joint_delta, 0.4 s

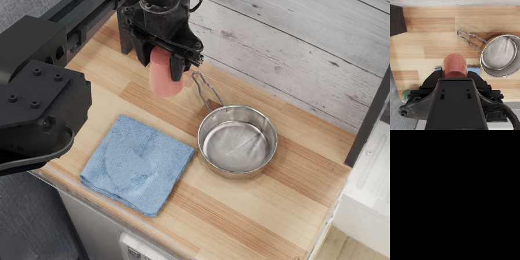R joints 16 18 5 0 67 14, 340 95 111, 1 0 -100, 2 -100 0, 36. Camera 17 -162 623, 44 29 -85, 55 -83 0

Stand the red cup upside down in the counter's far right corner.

R415491525499496537489
